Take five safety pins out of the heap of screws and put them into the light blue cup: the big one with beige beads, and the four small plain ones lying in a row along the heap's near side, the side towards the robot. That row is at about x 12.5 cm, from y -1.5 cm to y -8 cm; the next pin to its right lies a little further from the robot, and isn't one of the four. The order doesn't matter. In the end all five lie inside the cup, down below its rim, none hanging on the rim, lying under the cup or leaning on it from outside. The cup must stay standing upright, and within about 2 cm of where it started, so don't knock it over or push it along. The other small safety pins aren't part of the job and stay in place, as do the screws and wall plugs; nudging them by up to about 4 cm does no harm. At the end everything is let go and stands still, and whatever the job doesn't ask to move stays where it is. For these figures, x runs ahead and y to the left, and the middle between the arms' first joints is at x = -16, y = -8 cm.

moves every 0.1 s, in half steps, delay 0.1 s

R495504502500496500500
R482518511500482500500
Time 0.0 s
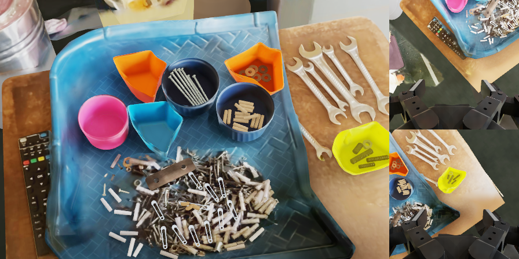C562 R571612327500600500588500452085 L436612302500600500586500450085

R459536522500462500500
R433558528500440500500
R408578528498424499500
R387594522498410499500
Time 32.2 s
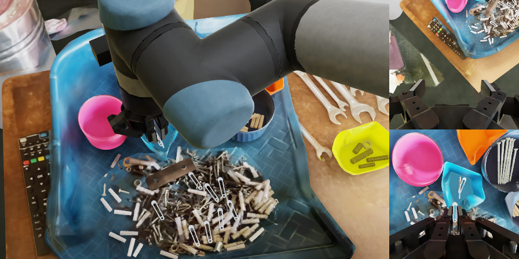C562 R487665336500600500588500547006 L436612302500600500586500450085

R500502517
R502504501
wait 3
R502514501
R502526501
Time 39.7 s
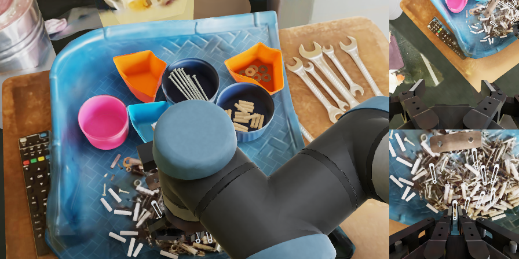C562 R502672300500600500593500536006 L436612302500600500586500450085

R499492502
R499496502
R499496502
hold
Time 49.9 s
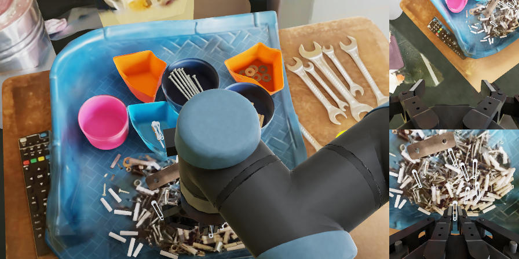C562 R507670302500600500598500519006 L436612302500600500586500450085

R432472629
R415470674
R413480686
R428490666
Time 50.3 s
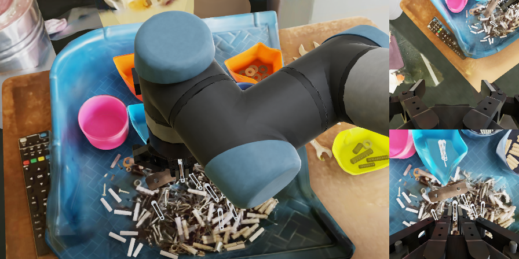C562 R496666321500600500598500519006 L436612302500600500586500450085

R453498613
R480502552
R496504511
hold
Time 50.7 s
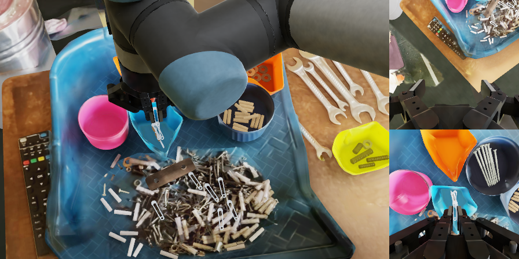C562 R486664344500600500598500519006 L436612302500600500586500450085

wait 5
R502514501
R502524501
R500534500
R500534500
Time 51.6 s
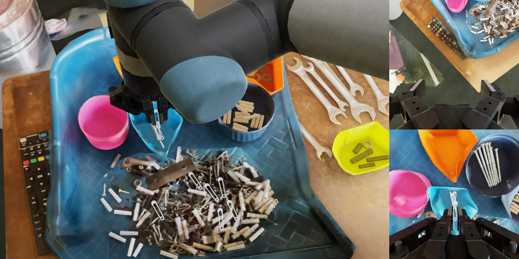C562 R487667345500600500598500519006 L436612302500600500586500450085

R500534500
R501530498
R501524498
R501520498
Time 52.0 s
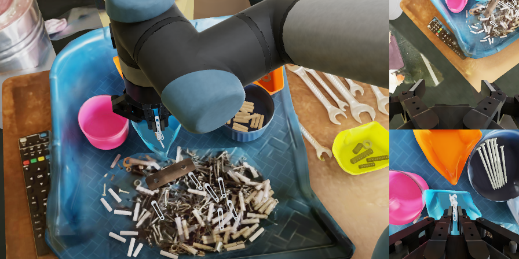C562 R487673345500600500598500519006 L436612302500600500586500450085

R500512500500500500514
R500508500500500500506
R500498500500500500506
R501494498
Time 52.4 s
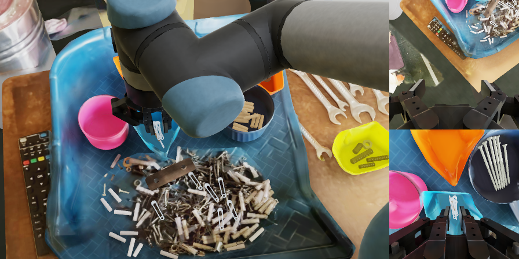C562 R487675345500600500598500519014 L436612302500600500586500450085

R501482498
R498470499
R497462501
R497462501
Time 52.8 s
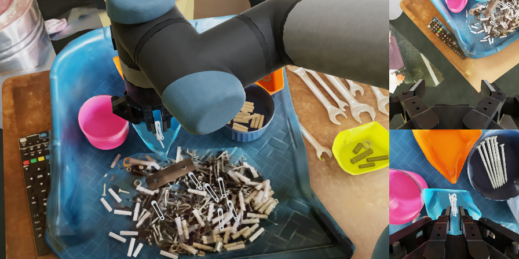C562 R487673344500600500598500519012 L436612302500600500586500450085

R497462501
R497462501
R497470501
R497470501500500500540
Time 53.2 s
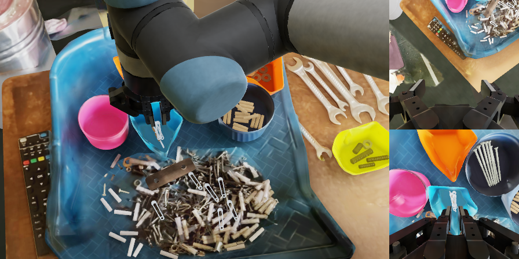C562 R487666344500600500598500519012 L436612302500600500586500450085

R497468501500500500540
R497460501502500501540
R497460501502500501540
R497460501502500501540
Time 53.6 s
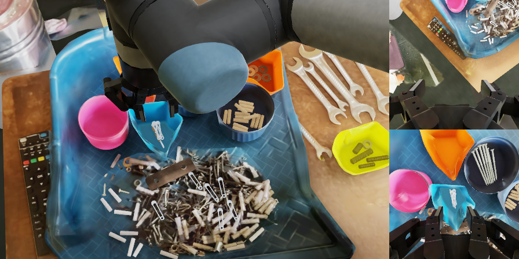C562 R487661344501600499598500519043 L436612302500600500586500450085

R497460501502500501536
R497460501502500501525
R497466501502500501513
R496478501
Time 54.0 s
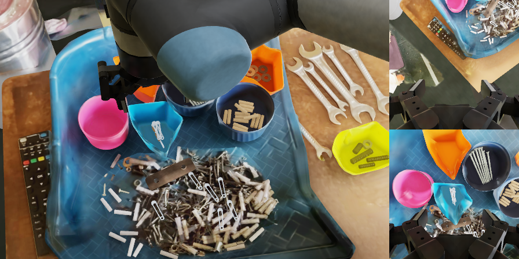C562 R487655344501600500598499519084 L436612302500600500586500450085

R497488501
R497492501
R498494499
R498494499
R498494499
R498496499
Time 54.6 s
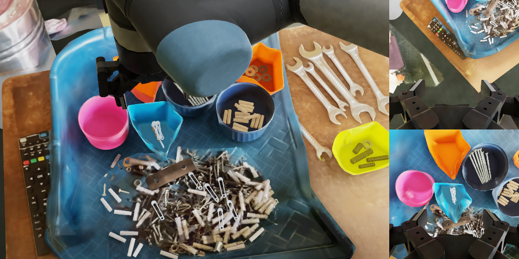C562 R487654345500600500598500519085 L436612302500600500586500450085

hold
hold
hold
hold
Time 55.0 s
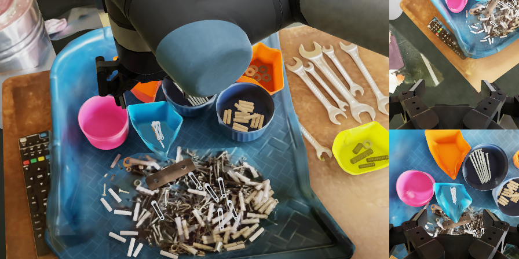C562 R487654344500600500598500519085 L436612302500600500586500450085

hold
hold
hold
hold
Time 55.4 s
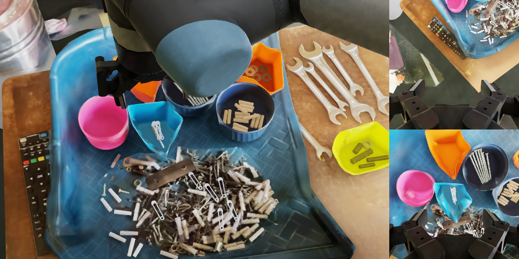C562 R487654344500600500598500519085 L436612302500600500586500450085

hold
hold
hold
hold
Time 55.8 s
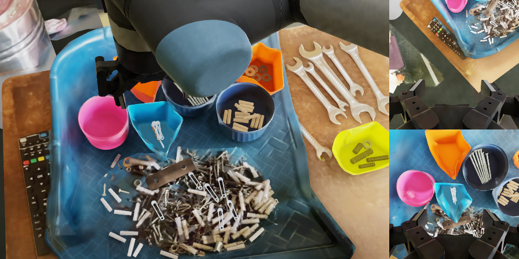C562 R487653344500600500598500519085 L436612302500600500586500450085

done
